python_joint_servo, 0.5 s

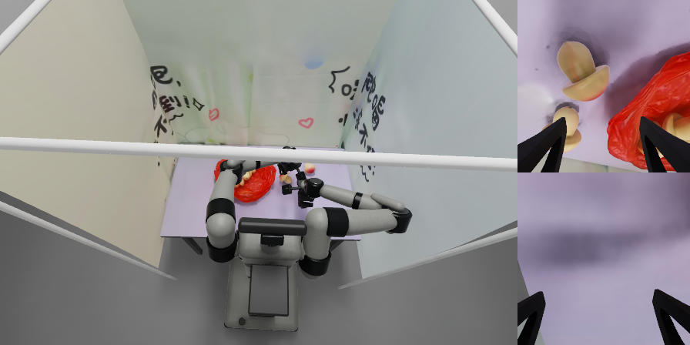R joints -55 74 -74 -145 -6 59 -59, 295 -165 156, -1 2 -100, 100 2 -1, 88. L joints -68 -2 -78 -67 -25 10 -82, 468 -86 123, 5 20 -98, -59 80 13, 61. Camera -198 27 1230, 50 2 -86, 5 -100 0
right.servo_j([-0.957, 1.283, -1.292, -2.524, -0.101, 1.028, -1.023])
right.gripper.move(0.088)
left.servo_j([-1.185, -0.030, -1.363, -1.175, -0.435, 0.167, -1.426])
left.gripper.move(0.061)

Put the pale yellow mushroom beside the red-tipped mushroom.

right.servo_j([-0.957, 1.284, -1.294, -2.498, -0.108, 1.046, -1.023])
right.gripper.move(0.089)
left.servo_j([-1.176, -0.051, -1.363, -1.179, -0.437, 0.227, -1.418])
left.gripper.move(0.063)
